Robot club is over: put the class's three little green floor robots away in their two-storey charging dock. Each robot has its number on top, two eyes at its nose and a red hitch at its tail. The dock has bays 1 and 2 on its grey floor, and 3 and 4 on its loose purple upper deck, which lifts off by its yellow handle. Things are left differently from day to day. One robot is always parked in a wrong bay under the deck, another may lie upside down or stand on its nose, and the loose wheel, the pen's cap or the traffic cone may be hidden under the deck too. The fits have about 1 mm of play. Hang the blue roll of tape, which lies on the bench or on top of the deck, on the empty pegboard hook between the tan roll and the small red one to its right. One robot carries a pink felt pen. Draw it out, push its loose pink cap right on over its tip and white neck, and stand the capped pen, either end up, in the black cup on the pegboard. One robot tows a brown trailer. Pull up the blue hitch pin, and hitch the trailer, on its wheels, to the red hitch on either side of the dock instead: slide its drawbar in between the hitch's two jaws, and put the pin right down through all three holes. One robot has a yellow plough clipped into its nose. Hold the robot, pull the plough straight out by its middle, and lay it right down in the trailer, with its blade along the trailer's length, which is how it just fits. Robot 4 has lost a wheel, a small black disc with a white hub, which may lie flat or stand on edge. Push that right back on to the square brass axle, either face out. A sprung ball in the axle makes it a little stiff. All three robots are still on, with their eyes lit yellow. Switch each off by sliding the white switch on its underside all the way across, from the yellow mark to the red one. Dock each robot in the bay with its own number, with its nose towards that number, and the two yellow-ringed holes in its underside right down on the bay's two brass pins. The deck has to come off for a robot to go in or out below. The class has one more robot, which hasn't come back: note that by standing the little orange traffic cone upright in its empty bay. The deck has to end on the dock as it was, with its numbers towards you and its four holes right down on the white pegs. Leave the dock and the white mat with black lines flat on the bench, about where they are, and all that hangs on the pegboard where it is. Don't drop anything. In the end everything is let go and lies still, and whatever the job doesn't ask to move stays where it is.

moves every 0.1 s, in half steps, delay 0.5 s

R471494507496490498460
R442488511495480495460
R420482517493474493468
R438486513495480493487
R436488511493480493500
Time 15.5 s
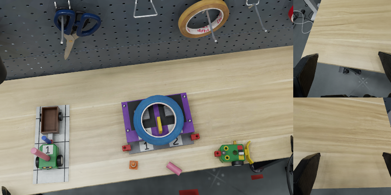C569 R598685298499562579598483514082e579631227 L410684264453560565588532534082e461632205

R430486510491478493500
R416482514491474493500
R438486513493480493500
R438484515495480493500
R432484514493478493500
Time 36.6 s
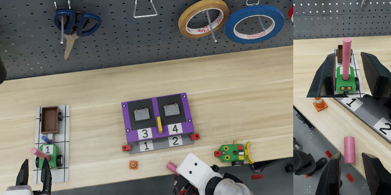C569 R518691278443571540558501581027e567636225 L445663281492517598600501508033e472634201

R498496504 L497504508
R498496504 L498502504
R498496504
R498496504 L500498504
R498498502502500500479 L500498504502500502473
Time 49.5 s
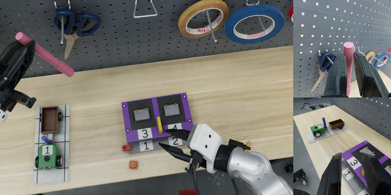C569 R509658289413532538541503591025e572635231 L458596312542504591588474461012e443616231

R506498497 L442482517497490528490
R504498496 L446500516495490524490
R504498496 L450508514493492523490
R506498497 L446502516493490527490
R504500498 L461502510494492517490
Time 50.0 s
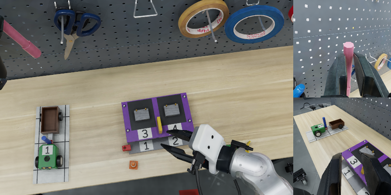C569 R510658288413532538541503591025e572635231 L449586315536509593593494464012e440606234

R504500498 L465506508494492513490
R504500498 L467504506496494514490
R504500498 L465498506498494516490
R504500498 L467500504498494514490
R504500498 L469500504499494512490
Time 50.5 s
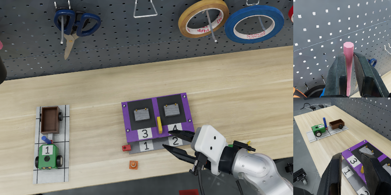C569 R510657288413532538541503591025e573634230 L441587318530519593594509467012e438598236

R504500498 L471498503499494512490
L471496503499494512490
L476494501499494510490
L480494500499494506490
L484492498
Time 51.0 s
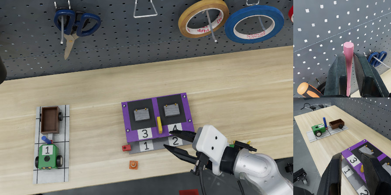C569 R511657288413532538541504591025e573634230 L437589320528525593593516468012e439596238

L486490498
L488490499
L488490499
L490490497
L492490497
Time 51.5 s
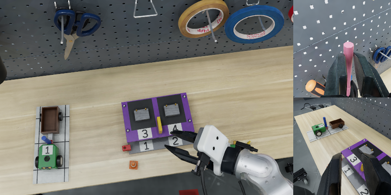C569 R511657288413532537541504591025e573634230 L435590321525528593593520469012e439594239

L494492497
L496496500
hold
hold
hold
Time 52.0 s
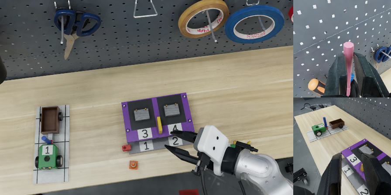C569 R511657288413532537541504591025e573634230 L434589321524528593593521470012e439594239

hold
L502528500
L502558500
L506574501504502498490
L512566503508504497490
L510558503510504499490
L508548503508502501490
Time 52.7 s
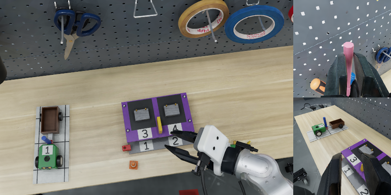C569 R511657288413532537541504591025e573634230 L433589320523528593593521471012e439595238

L504542500506502501490
L502524500
L502522500
L502524500
L502528500
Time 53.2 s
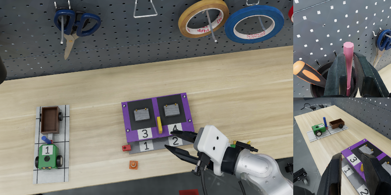C569 R511657288413532537541504591025e573634230 L434607320524528593593520470012e439604234

L500516502
L500516502
L500520500
L502524500
L502526498
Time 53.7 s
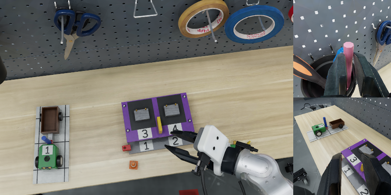C569 R511657288413532537541504591025e573634230 L434612320524526593593521470012e440608233

L502526498
L504520498
L504514500
L504512500
L504512500
